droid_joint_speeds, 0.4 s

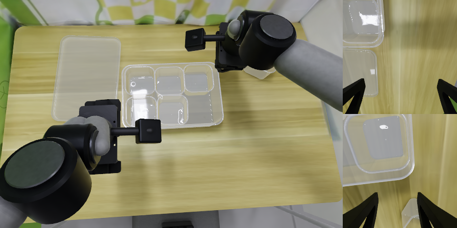R joints -47 29 -58 -94 -25 56 -76, 494 -101 123, 1 1 -100, 99 -11 1, 47. L joints -54 73 -75 -143 -6 59 -58, 297 178 172, -1 0 -100, -100 -1 1, 89. Camera 254 71 623, 20 -6 -98, -5 -100 5

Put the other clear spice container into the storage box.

[0.03, 0.08, 0.10, 0.03, 0.03, -0.01, 0.02, 0.48, 0.00, 0.00, 0.00, 0.00, 0.00, 0.00, 0.00, 0.01]
